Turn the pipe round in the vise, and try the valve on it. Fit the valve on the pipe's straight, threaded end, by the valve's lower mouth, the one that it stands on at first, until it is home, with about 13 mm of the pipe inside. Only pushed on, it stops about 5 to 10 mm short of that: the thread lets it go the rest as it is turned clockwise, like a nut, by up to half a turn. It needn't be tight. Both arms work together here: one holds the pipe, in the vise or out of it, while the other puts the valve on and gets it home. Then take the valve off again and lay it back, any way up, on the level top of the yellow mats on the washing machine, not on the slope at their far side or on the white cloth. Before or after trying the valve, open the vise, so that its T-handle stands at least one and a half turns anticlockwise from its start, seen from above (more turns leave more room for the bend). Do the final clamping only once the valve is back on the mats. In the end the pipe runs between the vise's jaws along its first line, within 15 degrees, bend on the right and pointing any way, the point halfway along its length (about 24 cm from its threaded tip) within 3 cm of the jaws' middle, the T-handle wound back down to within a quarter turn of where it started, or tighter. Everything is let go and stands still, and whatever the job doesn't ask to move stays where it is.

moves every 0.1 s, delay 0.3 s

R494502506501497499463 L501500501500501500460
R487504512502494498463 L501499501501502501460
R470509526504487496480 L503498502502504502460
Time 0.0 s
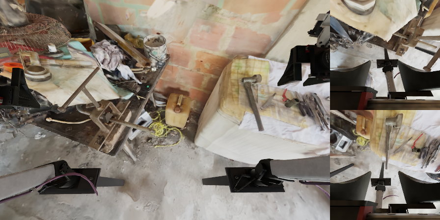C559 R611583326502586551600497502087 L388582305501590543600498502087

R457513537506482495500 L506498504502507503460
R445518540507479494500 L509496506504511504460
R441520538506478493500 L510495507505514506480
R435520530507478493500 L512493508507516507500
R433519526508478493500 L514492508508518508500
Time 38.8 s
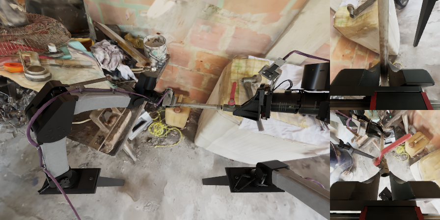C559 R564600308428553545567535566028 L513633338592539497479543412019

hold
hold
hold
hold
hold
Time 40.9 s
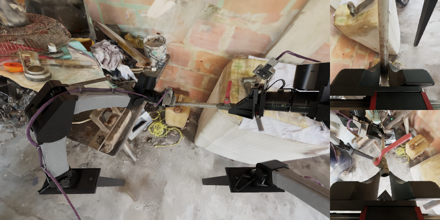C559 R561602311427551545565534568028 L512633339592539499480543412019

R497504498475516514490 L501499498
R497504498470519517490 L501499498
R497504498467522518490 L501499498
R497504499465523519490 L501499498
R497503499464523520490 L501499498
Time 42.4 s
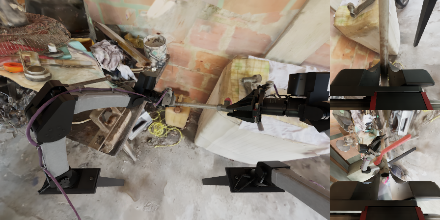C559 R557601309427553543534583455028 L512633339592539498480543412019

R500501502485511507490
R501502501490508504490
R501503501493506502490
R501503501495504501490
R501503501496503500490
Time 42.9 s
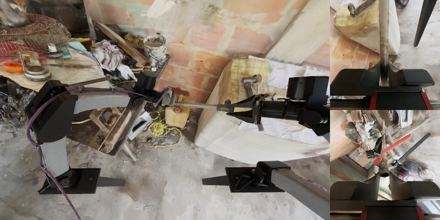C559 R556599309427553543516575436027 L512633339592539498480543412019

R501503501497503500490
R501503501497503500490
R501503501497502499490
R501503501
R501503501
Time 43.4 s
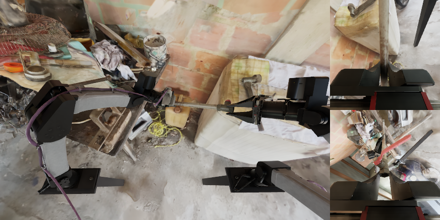C559 R556599309427553543513573432027 L512633339592539498480543412019

R501503501
R501503501
R501502501
R501501501
hold
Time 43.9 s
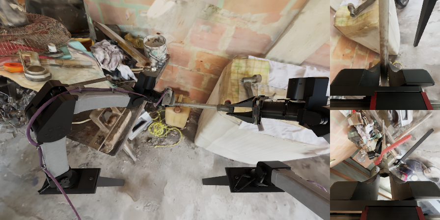C559 R556599309427553543512572431027 L512633339592539498480543412019

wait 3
R500498500504498499490
R500498500506497498490
R501498500513492493490
R502497499519487489490
R502495499527482485490
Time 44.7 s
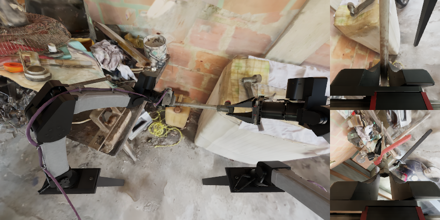C559 R556600309428555543513571431027 L512633339592539498480543412019

R503495499533478482490
R503494499537475480490
R503493499539474479490
R503493500540473479490
R502493500541473479490 L499500502
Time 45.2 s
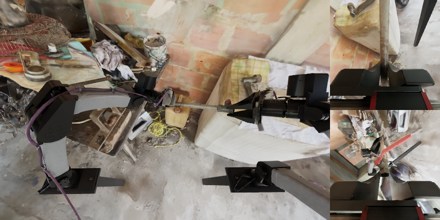C559 R557601308428555542537582455027 L513633339592539498480543412019

R502493500541473479490 L498500502
R502492500541473479490 L498500503
R502492500541472479490 L499500502
R501492499541472479490
R501491499540472479490
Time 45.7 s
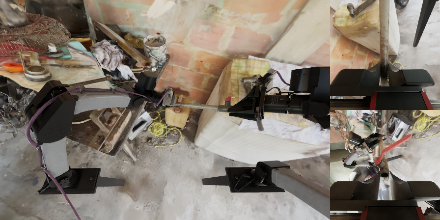C559 R560603308429555544563577507027 L513633338592539498480543412019

R501491498540472479490
R502489497536474482490
R505488496533477484490
R509484494526483488490 L499501502
R512481493520487492490 L499501503
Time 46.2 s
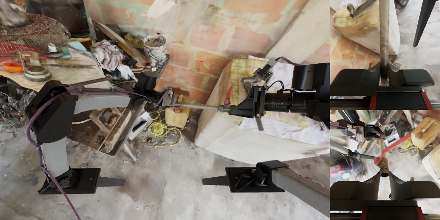C559 R562603309428554544569546556027 L513633338592539497479543412019

R514478491514491496490 L499501503
R514474492512493500490 L498502504
R526475517511500495490 L497504503
R538480541510506489490 L498504503
R551488556508510483490 L498504502
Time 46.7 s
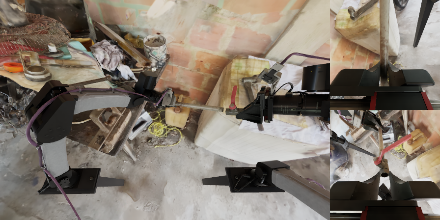C559 R569602306431559543567528569027 L513632338593538496479544413019

R560498557504512479490 L498504502
R568501550502513477490 L499502501498497501490
R573499546502512476490 L501500500497495502490
R578501540499512476490 L505494499493491503490
R580504535497511476490 L509488498490487504490
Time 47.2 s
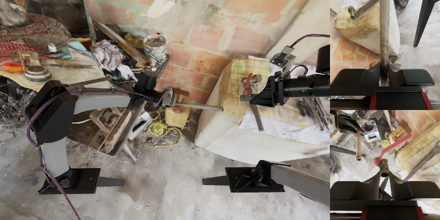C559 R590601325453571553582512556027 L513632338592538497479544412019

R583506528495510477490 L515478495485482504490
R585507522493509477490 L520469493482477503490
R587508515492509477490 L522463494479471502490
R588509510490508478490 L521461496477467501490
R588510502488507479490 L518464498475463499490
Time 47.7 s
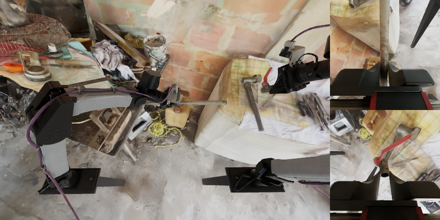C559 R619605337482585550591495541027 L515631338590544505490531406019

R588511498487506480490 L516468500475460498490
R574518494484504487490 L512472500475458496490
R560524493482502493490 L511476501476457493490
R536533496481500502490 L508483501477457491490
R519538499481498508490 L505488500478457489490
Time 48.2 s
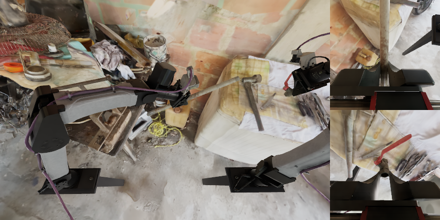C559 R656614339511595529593480531027 L525616333582551527531501405019

R509529502487498508490 L501493500479456487490
R506519504494498505490 L498495500480456485490
R505508504499499503490 L493496500481456482490
R504502503500499502490 L489497500483456480490
R504504502 L483503500485456478490
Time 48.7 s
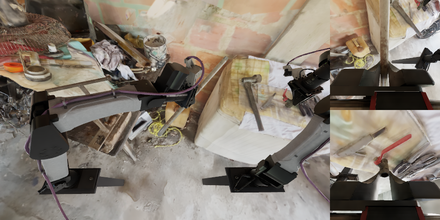C559 R663630338501600502594498535027 L530611330570552549568472432019

R504505502500499502490 L479509499486457477490
R503505501 L474517498487458475490
R503504501 L471522498489458474490
R503504501500500502523 L468524498490459473490
R503505501500500502523 L466525499492460471490
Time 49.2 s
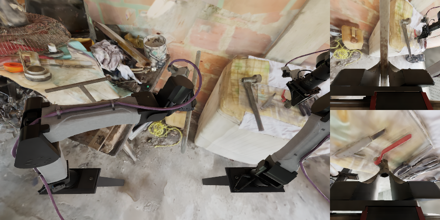C559 R664630338501600501594499535027 L528610327556545569577442474019

R504504501501500501520 L464524499495462470490
R503502501 L463523500497463470490
L463521500498466473490
L464520501499469475490
L467518502501474479490
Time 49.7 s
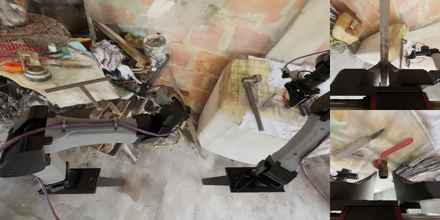C559 R665631338500600500594500535049 L522618323542536584558419506019

R498499501 L469519502501477483490
L473520501501481490490
L477521501501484494490
L481520501501488497490
L482522501501490500490
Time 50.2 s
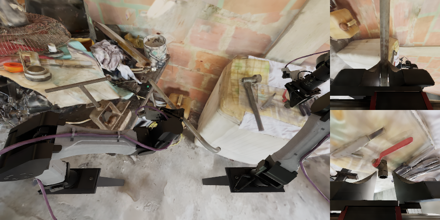C559 R665631338499600500594501535049 L515621322529527592528406519019

L483524501500491503490
L484524501500492504490
L485524501501492504490
L485523501501493504490
L486522501501493504490
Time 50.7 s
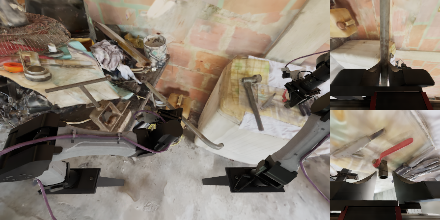C559 R665631338499600500594501535049 L513620322525525594520404520019

L490519502500495504490
L494513501500497502490
L497507501
L498503500
hold
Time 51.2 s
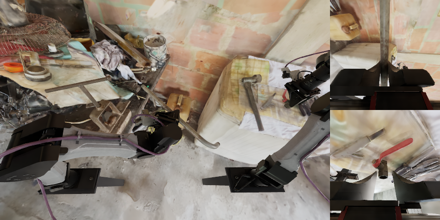C559 R665631338499600500594501535049 L510624322520525595520404521019

hold
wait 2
R500492500502500498500
R500486500504500497500
R501469501511500491500
R501456502517500486500
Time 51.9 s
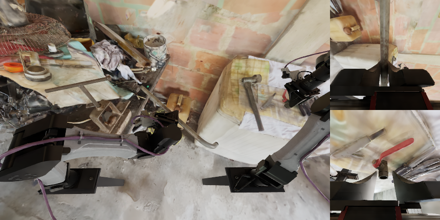C559 R665631338499600500594501535049 L509626322518525595521404521019

R494448503521499483500
R487448503522499483500
R464464511518497488500
R444480519513495494500
R430492524509493499500
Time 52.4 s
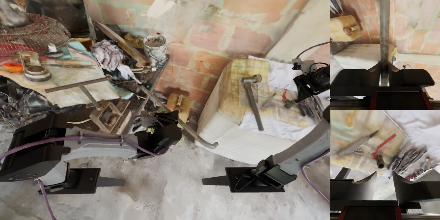C559 R664614340518594528591473532049 L509626322518525595521404521019

R426497524509494501500
R425495518510495503500
R423493513511496504500
R423492507511496505500
R423494503511496506500
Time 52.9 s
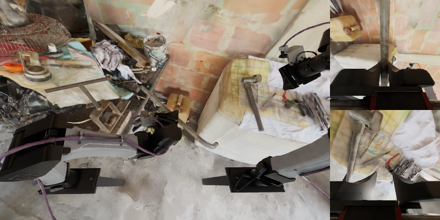C559 R636608350516586549585463538049 L510626322518525595521404521019

R423497495510495508500
R424497490510495509500
R425498484509495511500
R426498480508495512500
R428499473507494514500
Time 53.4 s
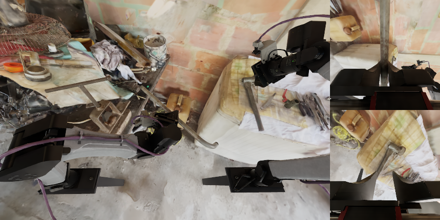C559 R605604351502577564582462543049 L510626322519525595521404521019

R429500469507493515500
R433501463505493516500
R435502459504492517500
R440503453502492519500
R442504449500491520500
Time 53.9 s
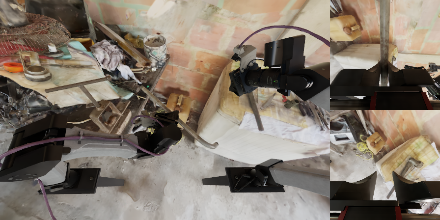C559 R572603341476564573580470552049 L510626322519525595521404521019

R448504444498490520500
R451505441496490521500
R455512445495491518500
R458518451495493516500
R466531470495498509500
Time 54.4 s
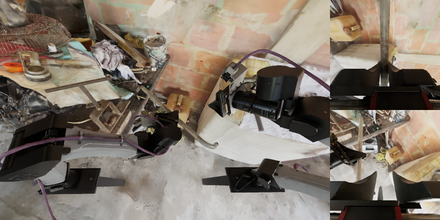C559 R543603316442547566571491570049 L510626322519525595521404521019

R472539486495502503500
R482535498496505499500
R488531502497505496500
R495518503498505497500
R498511503499504497500
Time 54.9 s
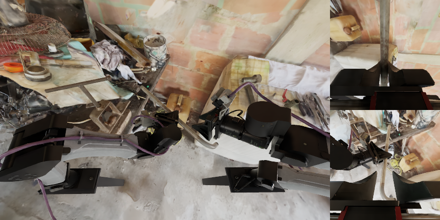C559 R528610302427538557563504577049 L510626322519525595521405521019

R499508503499504497500
R499508503500503497500
R498508502500503497500
R498508502499502497500
R499506502
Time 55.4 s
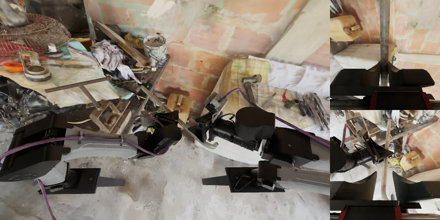C559 R527614302429539559565505575049 L510626322519525595521405521019

R500502502
hold
hold
hold
hold
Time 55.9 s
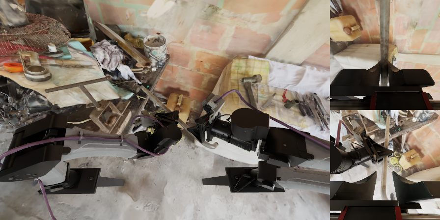C559 R527616302431541560567504574049 L510626322519525595521405521019

hold
R499504500
R498509500500501500500
R497519500500502500500
R499530499500503499500
R500536499499503498500
R501535499499503498500
R501530500499503498500
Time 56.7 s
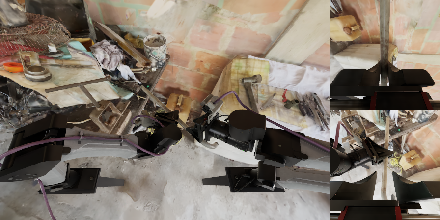C559 R525619303431540561568505573049 L510626322519525595521405521019

R501526499499503498500
R502520499499502498500
R502515499
R502509499500501499460
R502506499500501500460
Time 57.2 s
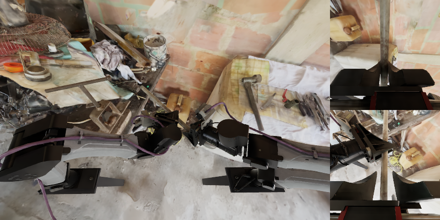C559 R524629303434541563570504571049 L510626322519525595521405521019

R502506498500501500469
R503506499500501499481
R503505499500501499480
R503505500500501499480
R503505500
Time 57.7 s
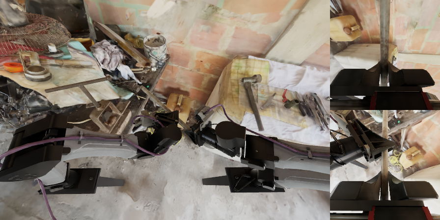C559 R524631303434541563571504571020 L510626322519525595521405521019

R503504500
R503504500
R503503500
R503503500
R503503501 L500498501
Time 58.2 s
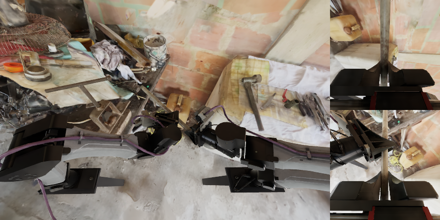C559 R524631302434541564571505570020 L510626321520525595522405521019

R503503501 L500498501501499500540
R502503500 L500498501501499500540
L499500501500499501540
R496489503502500503490 L498502501500499503517
R496488504502500503490 L498502502500499503512
R494486504502500504490 L499502501500500503500
R493485503502500504490 L500503500500500503500
R494486503502500504490 L500503500
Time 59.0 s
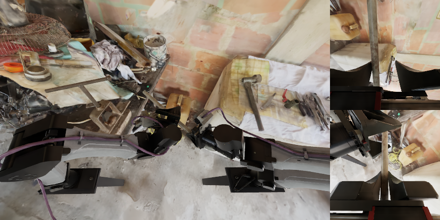C559 R526636301436545562571502570020 L510625321519524595518404521073

R494486503502500504490 L500503500
R494486503502500504490 L500502500
R494487503502500504490 L500503500
R494487502502500504490 L501503500
R495488502502500503490 L501504499
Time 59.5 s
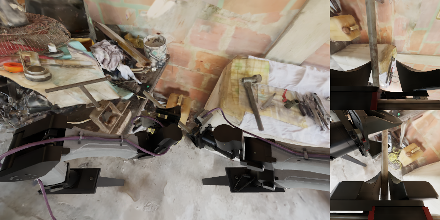C559 R526636301437545563571502570020 L510625322518524595519404521075

R495489502501499503490 L498505496
R495490501501499503490 L496506492
R497493501 L488506484
R498496500 L480507476
R499497500 L474507470
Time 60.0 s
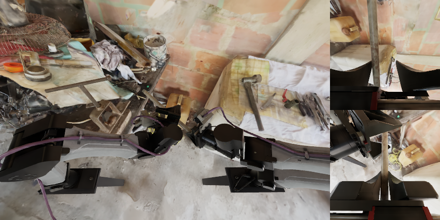C559 R525634302436544563571503570020 L510624322517523596519404520075

R499497500 L472507469
R499497500 L484483477496511499460
R499498500 L498458484493520498460
L505435486494529499460
L508429484496535500464
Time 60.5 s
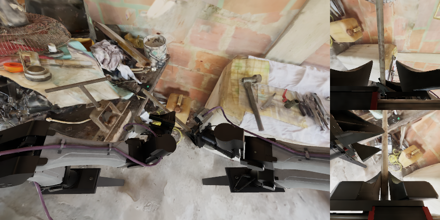C559 R525633302435543563571503571020 L502622312519524595522404520058

L506435482501537504472
L505442478505537507494
L503468487509530520500
L503488498513524529500
L500501508516519535500
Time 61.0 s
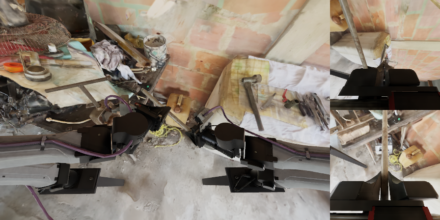C559 R525633302435543563570504571020 L499591309550524583525404513000

L496505513517517538500
R500500497 L493504515518516538500
R499500494 L492505517518516539500
R497500486501498499490 L489507517517516540500
R496502480501497499490 L487506518516517540500
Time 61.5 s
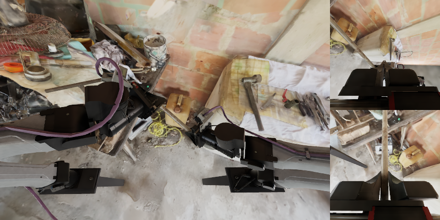C559 R525633302435542563570504571020 L495583313554532578562422489000

R493503468502494498490 L485503518516517539500
R493506462502494498490 L483501518515518539500
R494509457502493497490 L481501518515519540500
R496511455502494496490 L480500518514520540500
R498513458503495495490 L479498518513520539500
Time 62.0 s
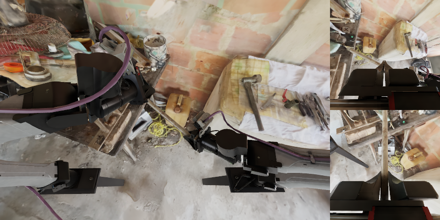C559 R521630293429539558564502577020 L486580320546541579588466466000

R498514462503496495490 L479497517512521539500
R496515474503498496490 L478496517511522539500
R494518484503499495490 L478495516511523539500
R492519497503499495490 L478493516510524538500
R491519505503499495490 L478493515509524538500
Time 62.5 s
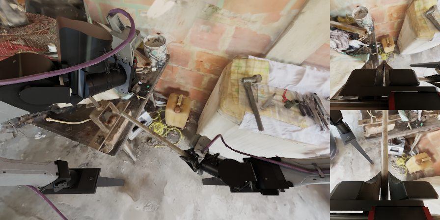C559 R516630275421538548551499586020 L473574327538549578583519447000

R491518509502498496490 L478492514508525537500
R492519511502498495490 L478492513507526537500
R495519509502498494490 L476494514504526535500
R496519506501497494490 L475496515502525533500
R497517503501497494490 L466510519494521526500
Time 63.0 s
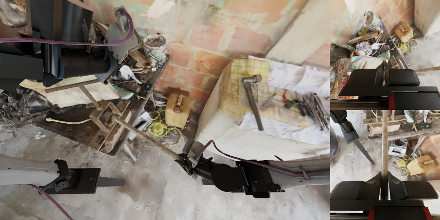C559 R511633276419536546549499587020 L459567331531557576548560436000

R498514502500498495490 L458523523487516519500
R499513500500498496490 L473535518481512512500
R500512500500499496490 L494541511479511508500
R501512500500499496490 L511540505480510504500
R502513500500500496490 L514537503482507502500
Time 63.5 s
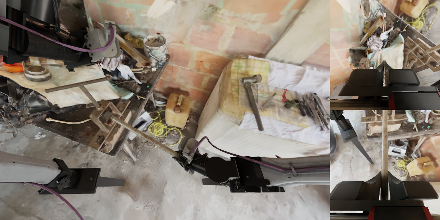C559 R509635278419537545547497588020 L437568337518572567514566426000

R502513500500500496490 L512527502487504500500
R502511500500500496490 L510521502490503498500
R502507500 L509515501492502497500
R502504500 L508513501493501497500
R502503500 L509513502494501497500
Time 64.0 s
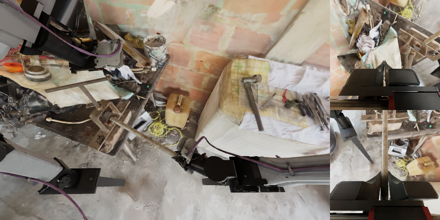C559 R509637278419539544546496589020 L438577338516583553504553415000

R502503500 L508513502494501497500
R502503500 L508514502494501497500
R501502500 L508513502494501497500
L507511501495501498500
L505507500497501498500
